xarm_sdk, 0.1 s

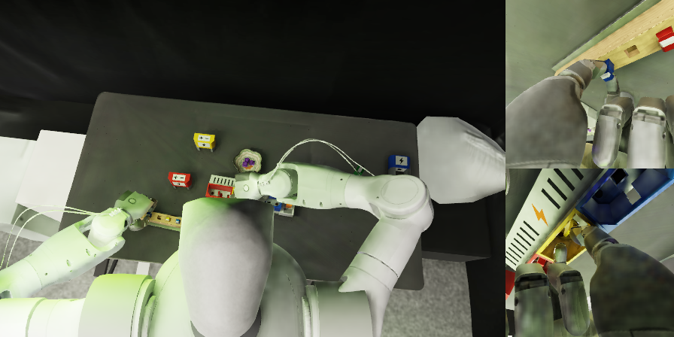R 363 -24 75, 23 6 -97, -20 -97 -11, 15, tips -48 -79 196, -45 -100 194, -29 -73 101, -9 -77 96, 10 -85 87. L 299 281 57, 2 1 -100, 99 -16 2, 9, tips -40 88 191, -42 105 191, -23 80 98, -2 81 92, 15 86 84. Camera 33 -36 1199, 35 -1 -94, 1 -100 1
right.set_servo_cartesian([362.9, -24.0, 75.0, -173.6, -12.4, -13.1])
right.set_gripper_position(140)
right.move_thumb(-47.7, -78.6, 196.0)
right.move_index(-45.0, -99.9, 194.4)
right.move_middle(-29.0, -73.3, 100.8)
right.move_ring(-9.0, -76.6, 96.0)
right.move_little(10.5, -84.6, 87.1)
left.set_servo_cartesian([299.4, 281.3, 57.5, 178.7, -0.5, 81.1])
left.set_gripper_position(80)
left.move_thumb(-39.7, 87.6, 190.5)
left.move_index(-41.5, 104.7, 190.9)
left.move_middle(-23.1, 80.1, 98.2)
left.move_ring(-2.3, 81.1, 92.5)
left.move_little(14.9, 85.8, 83.9)

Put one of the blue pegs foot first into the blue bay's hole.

right.set_servo_cartesian([362.9, -24.2, 74.8, -173.6, -12.4, -13.2])
right.set_gripper_position(150)
left.set_servo_cartesian([299.5, 281.4, 74.6, 178.5, -0.4, 81.1])
left.set_gripper_position(61)
left.move_thumb(-39.8, 87.6, 190.6)
